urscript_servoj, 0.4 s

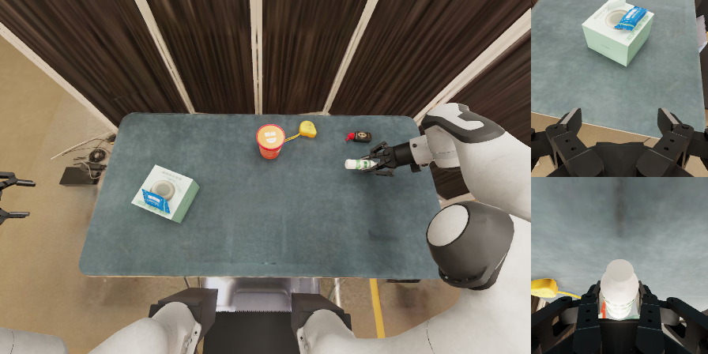R joints -30 40 0 -94 39 104 -5, 577 -414 96, -1 71 -71, -100 -1 0, 34. L joints 39 29 26 -95 -35 85 106, 358 665 217, 15 -63 -76, -97 -23 0, 85. Camera 228 -37 833, 35 1 -94, 4 -100 1
servoj([-0.5178, 0.6990, 0.0054, -1.6377, 0.6777, 1.8074, -0.0896]) # right
rq_move(153) # right
servoj([0.6847, 0.4990, 0.4620, -1.6499, -0.6145, 1.4820, 1.8534]) # left
rq_move(0) # left

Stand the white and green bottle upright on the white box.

servoj([-0.3724, 0.4212, 0.0307, -1.8702, 0.6374, 1.9661, -0.0689]) # right
rq_move(183) # right
